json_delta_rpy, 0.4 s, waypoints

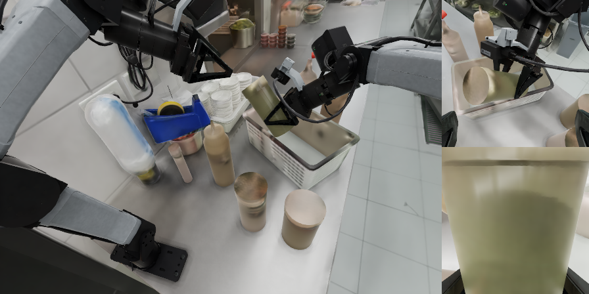R 358 49 202, -4 81 -58, 95 -15 -27, 64. L 290 149 378, 40 -74 -54, -86 -51 6, 94. Camera -80 4 549, 63 31 -71, 29 -95 -15

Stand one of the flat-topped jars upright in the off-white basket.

{"right": {"position": {"x": -24.1, "y": 23.4, "z": 43.7}, "rotation": {"roll": 16.9, "pitch": -11.1, "yaw": 11.4}, "grip": 0.23}, "left": {"position": {"x": 0.6, "y": -1.3, "z": 2.8}, "rotation": {"roll": -0.6, "pitch": -0.3, "yaw": -0.5}}}
